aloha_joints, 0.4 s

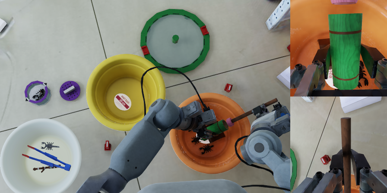R joints -86 41 11 119 93 19 61, 347 -375 202, 53 -32 -78, -79 -53 -31, 13. L joints 53 -91 11 -69 21 31 53, 293 -221 83, -10 -68 -73, -95 -15 27, 42. Camera 112 53 1433, 23 -1 -97, -6 -100 0
[0.922, -1.586, 0.189, -1.197, 0.362, 0.539, 0.931, 0.41, -1.509, 0.710, 0.194, 2.074, 1.616, 0.328, 1.069, 0.13]

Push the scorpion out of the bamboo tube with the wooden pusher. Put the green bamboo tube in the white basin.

[0.941, -1.427, 0.227, -1.474, 0.277, 0.680, 0.990, 0.24, -1.510, 0.710, 0.195, 2.075, 1.616, 0.327, 1.069, 0.00]
